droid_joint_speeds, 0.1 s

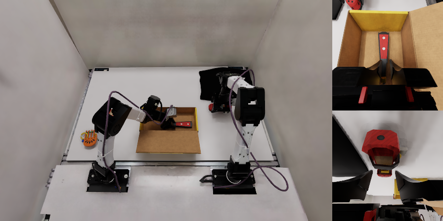R joints 0 123 92 -58 0 98, 413 -269 30, 1 0 -100, -99 15 -1, 69. L joints -32 116 55 17 50 36, 296 -27 21, -3 -89 -45, -100 3 0, 24. Camera -209 2 946, 54 2 -84, 1 -100 -2

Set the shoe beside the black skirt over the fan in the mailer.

[0.00, 0.00, 0.00, 0.00, 0.00, 0.00, 0.66, 0.00, 0.00, 0.00, 0.00, 0.00, 0.00, 1.00]
